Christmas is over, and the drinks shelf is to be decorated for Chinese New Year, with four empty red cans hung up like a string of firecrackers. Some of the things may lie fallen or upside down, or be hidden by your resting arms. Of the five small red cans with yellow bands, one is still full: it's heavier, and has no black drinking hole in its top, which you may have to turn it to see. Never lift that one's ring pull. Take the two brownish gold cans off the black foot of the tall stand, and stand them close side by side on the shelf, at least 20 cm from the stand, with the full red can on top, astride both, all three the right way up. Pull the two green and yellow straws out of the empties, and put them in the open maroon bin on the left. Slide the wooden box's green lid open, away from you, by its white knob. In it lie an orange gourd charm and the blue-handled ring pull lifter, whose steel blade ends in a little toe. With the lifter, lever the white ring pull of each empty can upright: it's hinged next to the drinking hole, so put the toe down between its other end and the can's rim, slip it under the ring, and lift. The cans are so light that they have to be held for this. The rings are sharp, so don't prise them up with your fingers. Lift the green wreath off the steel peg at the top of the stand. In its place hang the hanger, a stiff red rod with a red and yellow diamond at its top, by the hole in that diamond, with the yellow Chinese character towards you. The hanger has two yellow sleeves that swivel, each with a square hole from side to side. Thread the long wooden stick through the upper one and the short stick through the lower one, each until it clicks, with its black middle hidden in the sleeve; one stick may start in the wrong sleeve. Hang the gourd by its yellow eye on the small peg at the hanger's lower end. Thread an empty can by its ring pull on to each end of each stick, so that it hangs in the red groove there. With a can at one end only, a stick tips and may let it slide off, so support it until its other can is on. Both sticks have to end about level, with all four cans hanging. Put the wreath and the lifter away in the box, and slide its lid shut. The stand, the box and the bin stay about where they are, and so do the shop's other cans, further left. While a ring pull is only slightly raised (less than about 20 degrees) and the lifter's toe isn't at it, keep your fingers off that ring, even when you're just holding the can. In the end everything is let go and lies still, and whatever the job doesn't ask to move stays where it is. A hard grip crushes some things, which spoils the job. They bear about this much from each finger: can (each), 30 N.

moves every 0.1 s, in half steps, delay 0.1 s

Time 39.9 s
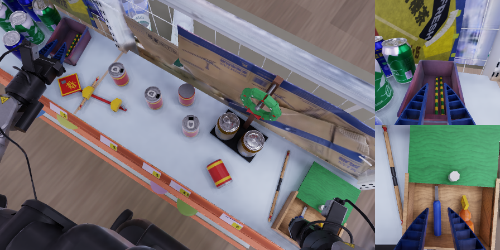C572 R583704241517594529587500450035e565574197 L398695383533519593594499467027e373667253

R499528503
R499520503
R499510503500500500466
R502502504502500499466
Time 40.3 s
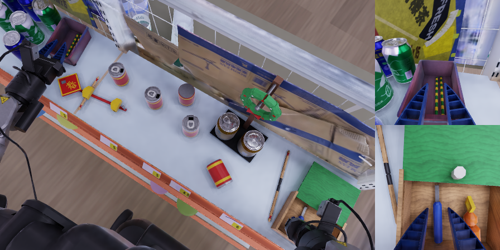C572 R582708241517594529587500450021e570578197 L398695383533519593594499467027e373667253

R502500504502500499480
R501500502500500500487
R498500501500500500487
R500500500500500500487
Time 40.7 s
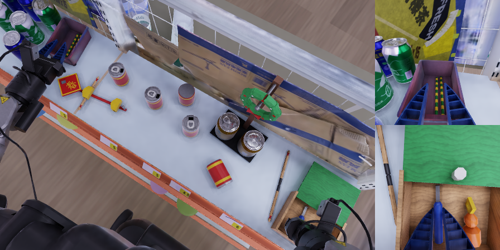C572 R583708241517594529587499450014e570578196 L398695383533519593594499467027e373667253

R500488500
R498476501
R503468501
R503468501
